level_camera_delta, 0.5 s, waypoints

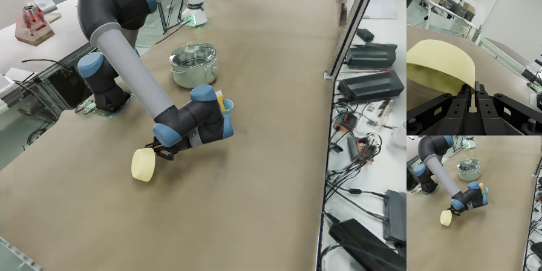R -254 567 445, -98 20 -9, -18 -49 85, 5. Camera 650, -8 75 65, 99 11 0

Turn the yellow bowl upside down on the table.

R501513500498498513496
